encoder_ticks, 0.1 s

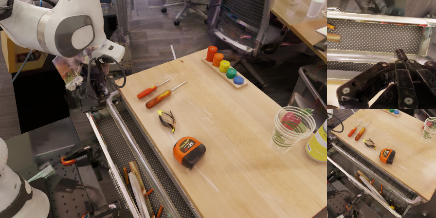R joints 42 -10 -8 -158 -5 143 32, 301 197 47, -7 -8 -99, -10 99 -8, 0. Camera 234 -357 595, 31 59 -74, 89 -46 0
2521,1936,1955,249,1987,3678,2413,0

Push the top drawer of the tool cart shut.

2521,1915,2028,164,1911,3757,2585,0
